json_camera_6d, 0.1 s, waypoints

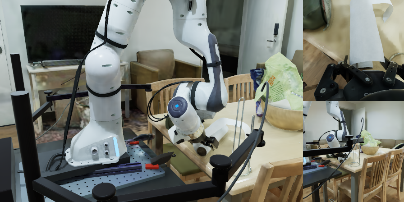R 218 188 1140, 40 50 77, 82 17 -54, 88. Camera 571, 0 -95 -31
{"arm": {"position": [0.218, 0.188, 1.140], "rotation": [0.400, -0.850, 0.343, 0.824, 0.171, -0.540], "gripper": 0.088}}

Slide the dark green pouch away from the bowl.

{"arm": {"position": [0.223, 0.103, 1.133], "rotation": [0.402, -0.845, 0.352, 0.832, 0.176, -0.526], "gripper": 0.088}}
